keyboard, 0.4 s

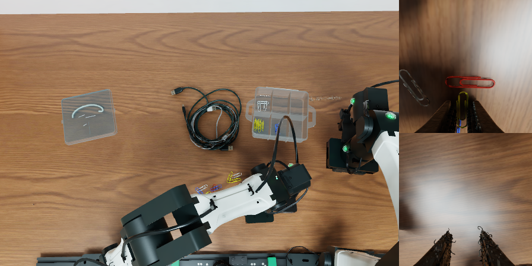R 305 786 194, 0 100 -2, 99 0 -14, 17. L 108 883 113, -1 100 -1, 5 -1 -100, 7. Camera 897, -3 94 34, 100 3 0

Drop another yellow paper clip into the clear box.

L> a8 r11 s4 k1 j2 x7
